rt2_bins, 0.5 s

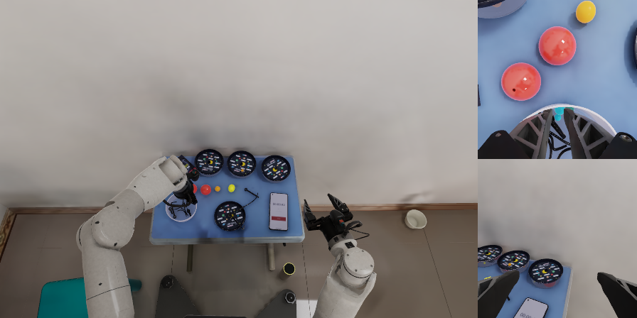R 453 -302 245, 93 27 -27, 28 -96 1, 82. L 537 153 37, 5 -17 -98, -74 -67 8, 13. Camera 59 -31 1197, 50 -1 -87, 2 -100 2

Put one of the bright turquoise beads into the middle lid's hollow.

0 128 128 128 128 128 128 0 128 127 120 127 128 128 219
